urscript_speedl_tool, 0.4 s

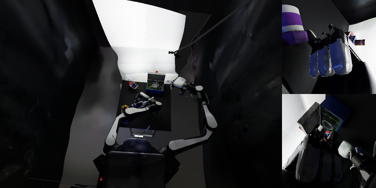R 308 1107 686, -45 88 -17, 57 14 -81, 70, tips 38 120 70, 41 23 77, 23 74 5, 38 72 -9, 49 71 -26. L -40 1244 616, -42 89 -16, -38 -1 93, 43, tips 33 -106 76, 34 -37 78, 17 -76 7, 31 -76 -4, 42 -80 -24. Camera 1272, 0 86 51, 100 0 0

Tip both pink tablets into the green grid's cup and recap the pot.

speedl(in_tool([-0.087, -0.043, 0.054, 0.44, -0.47, 0.79]), a=5) # right
rq_move(67) # right
set_thumb([0.000, 0.000, 0.000]) # right
set_index([0.000, -0.002, 0.000]) # right
set_middle([0.000, 0.000, 0.000]) # right
set_ring([0.000, 0.000, 0.000]) # right
set_little([0.000, 0.000, 0.000]) # right
speedl(in_tool([-0.004, 0.002, -0.093, 0.17, -0.52, -0.09]), a=5) # left
rq_move(255) # left
set_thumb([0.000, 0.000, 0.000]) # left
set_index([0.000, 0.000, 0.000]) # left
set_middle([0.000, 0.000, 0.000]) # left
set_ring([0.000, 0.000, 0.000]) # left
set_little([0.000, 0.000, 0.000]) # left
